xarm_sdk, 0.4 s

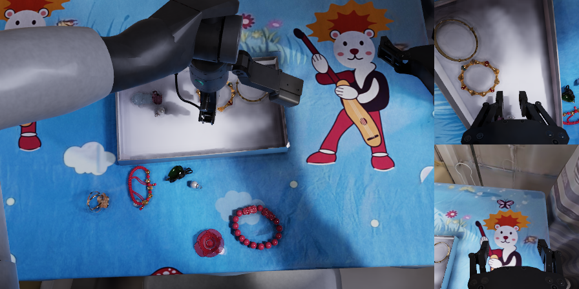R 476 -239 213, 82 8 -56, 12 -99 3, 72. L 432 60 61, 0 0 -100, -98 21 0, 23. Camera 115 59 906, 29 -1 -96, -3 -100 0
right.set_servo_cartesian([475.7, -238.5, 213.4, 177.2, -55.7, 9.1])
right.set_gripper_position(850)
left.set_servo_cartesian([431.7, 60.3, 60.8, -179.9, 0.1, -102.1])
left.set_gripper_position(267)

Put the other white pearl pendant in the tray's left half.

left.set_servo_cartesian([372.6, 76.7, 64.4, -180.3, -0.1, -102.6])
left.set_gripper_position(273)
